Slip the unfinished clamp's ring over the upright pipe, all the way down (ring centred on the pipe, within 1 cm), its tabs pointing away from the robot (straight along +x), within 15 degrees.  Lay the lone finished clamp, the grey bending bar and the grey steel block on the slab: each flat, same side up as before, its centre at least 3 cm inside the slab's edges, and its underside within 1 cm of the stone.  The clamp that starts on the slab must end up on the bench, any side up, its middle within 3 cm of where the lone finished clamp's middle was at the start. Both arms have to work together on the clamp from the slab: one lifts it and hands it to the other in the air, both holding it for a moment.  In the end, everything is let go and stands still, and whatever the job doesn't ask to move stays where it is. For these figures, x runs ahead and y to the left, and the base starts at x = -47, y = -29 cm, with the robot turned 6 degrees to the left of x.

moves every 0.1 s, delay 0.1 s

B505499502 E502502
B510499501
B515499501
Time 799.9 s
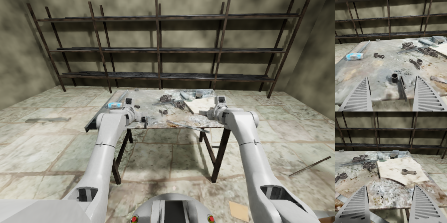C531 R566616440502545589600499498119e552594284 L450617439502545589600502496119e437594284 E500530

B519498500
B521498500
B522498500
B522498500
B522497500
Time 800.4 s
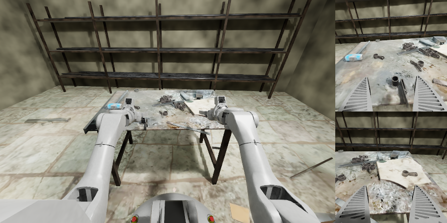C531 R566615442501545589600499499119e554593285 L449616439501546589600502498119e439593283 E500530

B522497500
B522497500
B522497500
B522497500
B522496500
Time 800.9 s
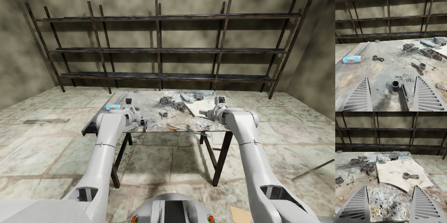C531 R569616441502545589600499498119e555593285 L452616441502546589600502496119e439593285 E500530

B522496500
B522496500
B522496500
B522497500
B522497500
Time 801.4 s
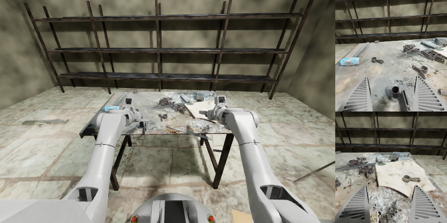C530 R564611445502545589600499498119e550589289 L448612444502546589600502496119e435589288 E500530

B522497500
B522497500
B522497500
B522497500
B522496500
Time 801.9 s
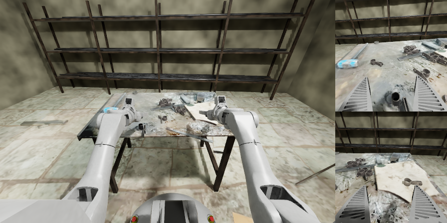C531 R568614442501545589600499499119e556591285 L451615439501546589600502498119e441591283 E500530

B522496500
B522496500
B522497500
B522497500
B522497500
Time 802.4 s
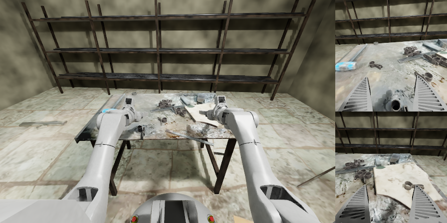C531 R568615439503545589600499497119e553592283 L451616439503546589600502496119e437592284 E500530

B522497500
B522496500
B522496500
B522496500
B522497500
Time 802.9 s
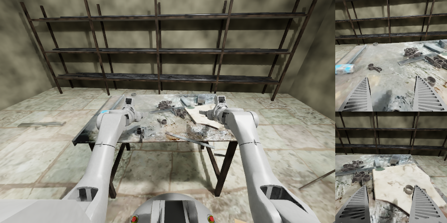C531 R568617443501545589600499499119e556595286 L451618441501546589600502497119e440595285 E500530

B522497500
B522497500
B522497500
B522497500
B522497500
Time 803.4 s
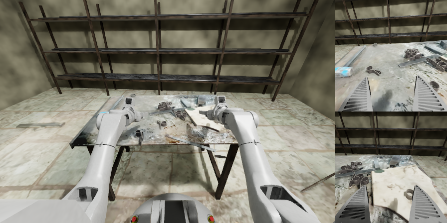C531 R567611445502545589600499498119e553589288 L450612443502546589600502497119e438589288 E500530

B522496500
B522496500
B522496500
B522497500
B522497500
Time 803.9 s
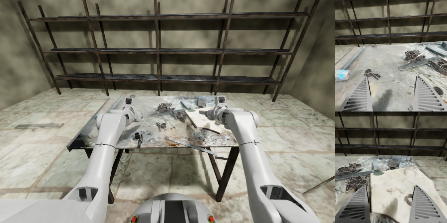C532 R570618439502545589600499498119e556596283 L453619438502546589600502496119e441596282 E500530

B522497500
B522497500
B522497500
B522496500
B522496500
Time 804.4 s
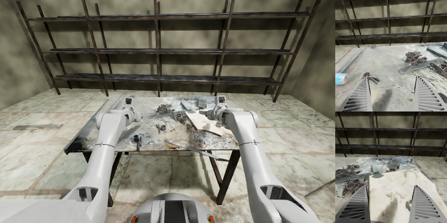C531 R570612439501545589600499499119e558589283 L454612437501546589600502498119e443589281 E500530

B522496500
B522497500
B522497500
B522497500
B522497500
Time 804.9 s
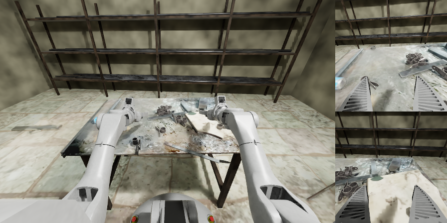C530 R567613443503545589600499497119e553590286 L450613442503546589600502496119e437590286 E500530

B522497500
B522496500
B522496500
B522496500
B522497500
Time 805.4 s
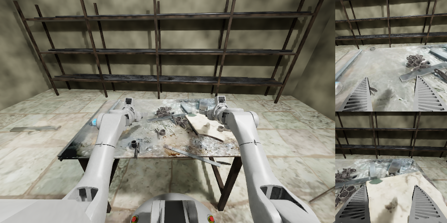C531 R565616441502545589600499498119e551593285 L449617440502546589600502496119e436593285 E500530

B522497500
B522497500
B522497500
B522497500
B522496500
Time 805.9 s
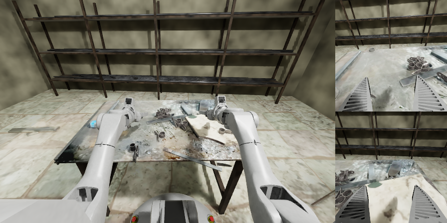C531 R561614442502545589600499498119e547592286 L445615441502546589600502496119e432592285 E500530

B522496500
B522496500
B522497500
B522497500
B522497500
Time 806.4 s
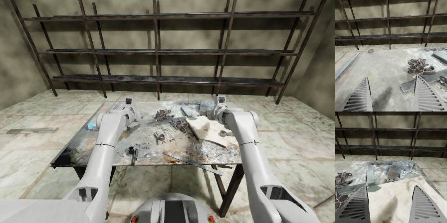C529 R566606444502545589600499499119e553583287 L449607442502546589600502497119e437583286 E500530

B522497500
B522497500
B522496500
B522496500
B522496500
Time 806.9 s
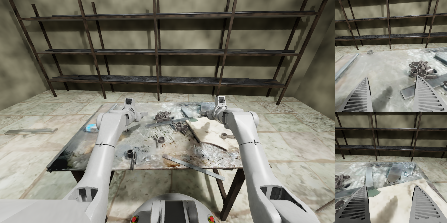C530 R571613439502545589600499498119e557590282 L454613437502546589600502497119e441590282 E500530

B522497500
B522497500
B522497500
B522497500
B522497500
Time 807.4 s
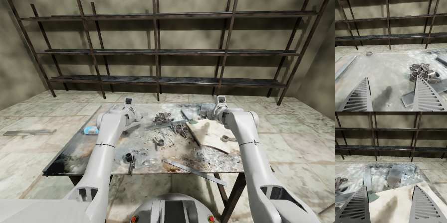C531 R563614445501545589600499499119e551592289 L447615443501546589600502497119e435592288 E500530

B522496500
B522496500
B522496500
B522497500
B522497500
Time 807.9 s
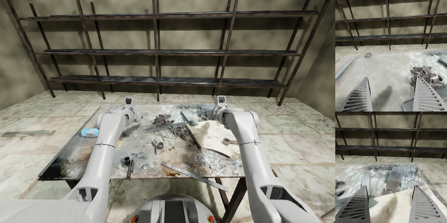C531 R566616441502545589600499498119e552593285 L450617440502546589600502496119e436593284 E500530

B522497500
B522497500
B522497500
B523496500
B523496500
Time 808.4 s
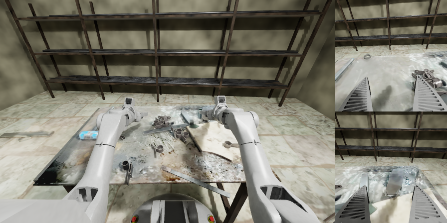C531 R569620444502545589600499498119e556597287 L452620442502546589600502497119e440597286 E500530

B523496500
B522497500
B522497500
B522497500
B522497500
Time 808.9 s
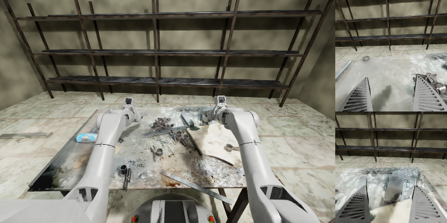C530 R563614439502545589600499498119e549592282 L447615438502546589600502496119e434592282 E500530

B522497500
B522496500
B522496500
B522496500
B522497500
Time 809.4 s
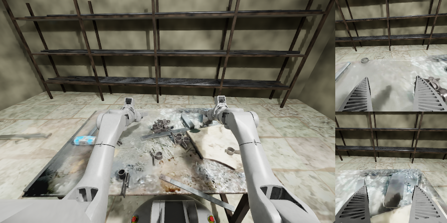C531 R567617439503545589600499497119e553595283 L451618438503546589600502496119e437595283 E500530

B522497500
B522497500
B522497500
B522497500
B522496500
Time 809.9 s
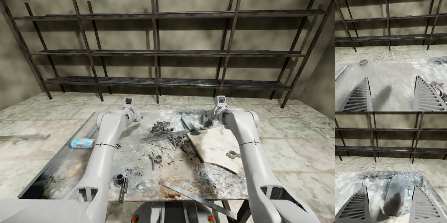C530 R567613443501545589600499499119e555591286 L450614441501546589600502497119e439591285 E500530

B522496500
B522496500
B517497500
B512497500
B507498500
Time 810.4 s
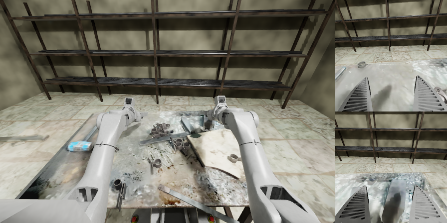C530 R567610441502545589600499498119e553587285 L450611440502546589600502497119e438588284 E500530

hold
hold
hold
hold
R494502499498498500460 L495499497499502500460
R488504498495497500460 L491498494499504500460
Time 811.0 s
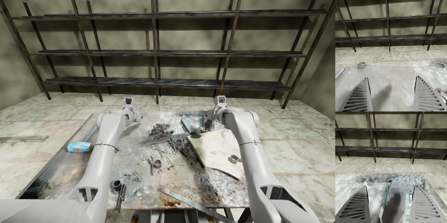C530 R567610441502546589600499498110e553587285 L450611439503546589600502496110e436587284 E500530

R474510497489493500465 L478496487497509500461
R463513496485490500490 L470498481496514499487
R454514495481488498495 L460498478495514501494
R449515495478487497500 L461498477495514502500
R453512497480488497500 L470499483496510501500
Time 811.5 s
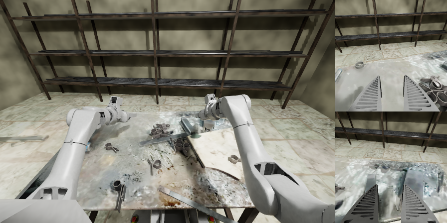C530 R549618438490566574599499514065e555579297 L440609432521550584597499476060e419583281 E500530

R461508498483490497500 L476500489497506501500
R473504499488493498500 L490500495499503501500
R494500501492497496500e513469525 L495498499
R505497504497499497500
R502497502
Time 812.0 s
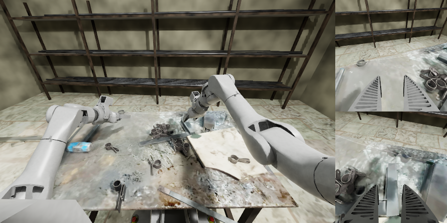C530 R534623436484582555596500528065e557562313 L433608429527553580595500468060e409577279 E500530

hold
hold
R498500499
R498500499
hold
hold
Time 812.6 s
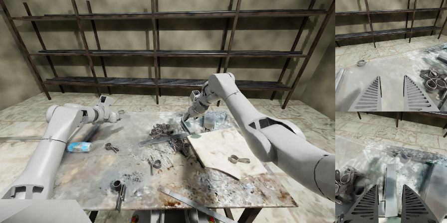C530 R534623436484582555596500528065e558561314 L433608429527553580595500468060e409577279 E500530

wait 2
R499503502
R499507505
R498514511
R497519515
R498522517
R497522517
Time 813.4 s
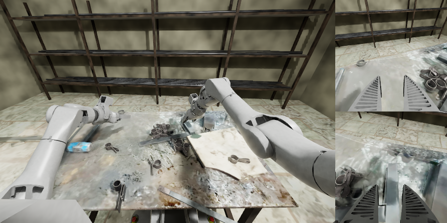C530 R532630440483582554596501529065e556559316 L433608429527553580595500468060e409577279 E500530

R498518513500500500500
R499513509
R501507506
R501505504
R501503502
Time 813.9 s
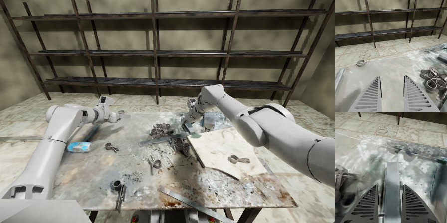C530 R531639444483582554596501529065e552553318 L433608429527553580595500468060e409577279 E500530

R502501501
R502500501500500499460
R502500501500500499460
R500499501500500500460
R498499500500499500460
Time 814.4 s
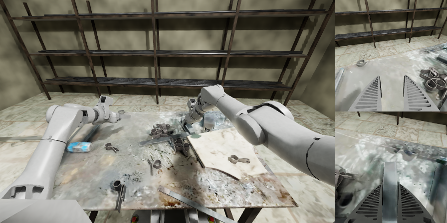C530 R532639444483583554596501529041e551552319 L433608429527553580595500468060e409577279 E500530

R498499500501499500460
R499499500501500500460
R500496502
R500493502
R499482503
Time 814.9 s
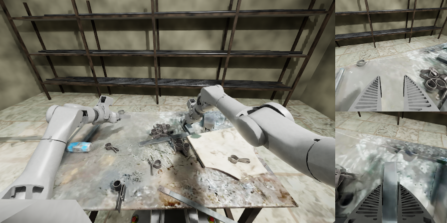C530 R531639444483583554596500529041e551552318 L433608429527553580595500468060e409577279 E500530

R499471504
R499461506
R500458506
R501466505
R501474504
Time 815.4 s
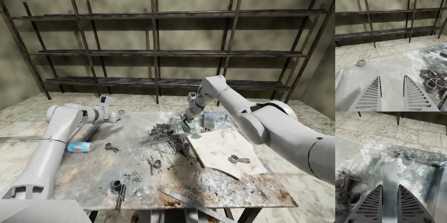C530 R531629443483583553596501529041e553551319 L433608428527553580595500468060e409577279 E500530

R501483504
R501488505
R500492504
R500492504
R500492505e504497502
R500492504e504497502
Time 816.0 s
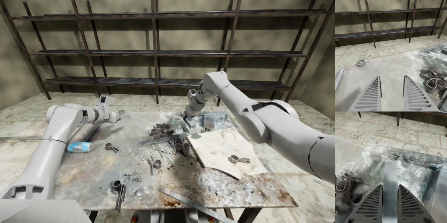C530 R531625443483583553596501529041e554551320 L433608428527553580595500468060e409577279 E500530

R502493505
R501494504
R499498501
R499498501
R499498501
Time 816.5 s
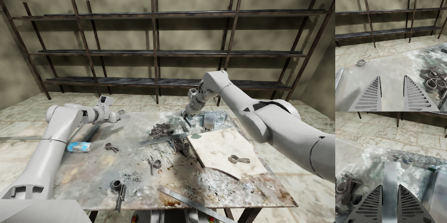C530 R532624444483582554596500529041e555551320 L433608428527553580595500468060e409577279 E500530

hold
hold
hold
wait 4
R505498496
R510497493
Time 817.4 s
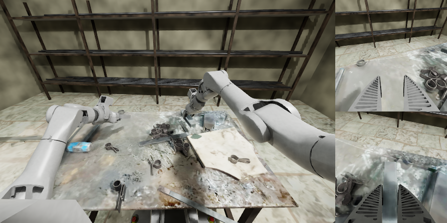C530 R531623444483582554596500529041e556551319 L433608428527553580595500468060e409577279 E500530

R523497483
R532498475
R544499469
R550502465
R558505464
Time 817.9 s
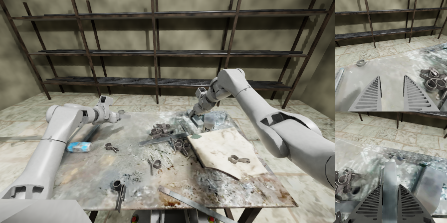C530 R542619435481581555595502530041e569560314 L433608428527553580595500468060e409577279 E500530

R564507466499502497490
R561508465499502497490
R556508463
R554512466
R549518467e547500462
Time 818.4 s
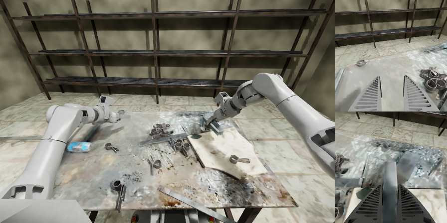C530 R568620420483582555596500529041e596565302 L433608428527553580595500468060e409577279 E500530

R538523472e542496464
R536525478
R526525485
R515525488
R508519493
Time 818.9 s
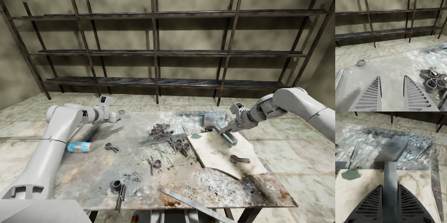C530 R583630409484582554596500528041e611565288 L433609428527553580595500468060e409577279 E500530

R505513496e508496493
R504508498e508494496
R506501501
R506498503501501500518
R502499501500500500518
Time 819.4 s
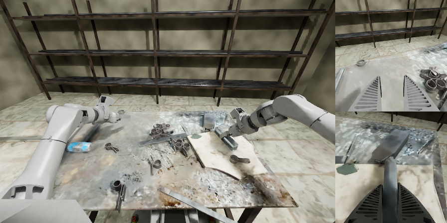C530 R584635408484583554596500529041e613564285 L433608428527553580595500468060e409577279 E500530

R502499500500500500517
R504504496
R504506494
R503506495
R502505496
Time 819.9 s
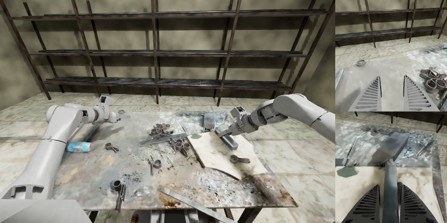C530 R584634409483582555596500529057e613564286 L433608428527553580595500468060e409577279 E500530

R501502497
R500502498
hold
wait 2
R500495499
R501491498
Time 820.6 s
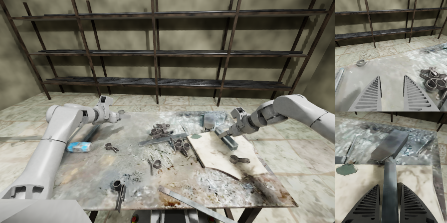C530 R584635408484582554596500529057e614564285 L433608428527553580595500468060e409577279 E500530

R500480495
R500474492
R490473487500494500505e515481498
R480475483499489499505e517476498
R466476483499481499500
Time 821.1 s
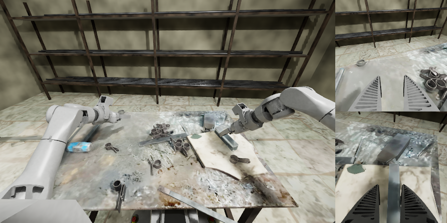C530 R582626403481583552594501533060e617560285 L433608428527553580595500468060e409577279 E500530

R453481481499475499500
R445487478499471498500
R439488479499469498500
R435487480500469499500
R433486482501468499500
